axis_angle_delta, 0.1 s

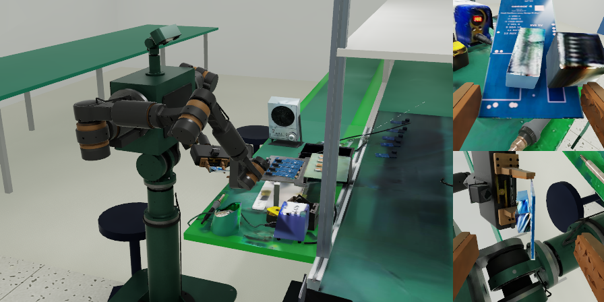R 292 -28 175, -61 68 -40, 13 -42 -90, 48. L 208 64 124, 57 -80 -18, -78 -60 17, 48. Camera 867 -1612 857, -33 88 -34, 94 35 0

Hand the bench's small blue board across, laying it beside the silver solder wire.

right position: 1.7 -1.8 2.0; gripper: 7.2
left position: 0.0 0.0 0.0; gripper: 4.0
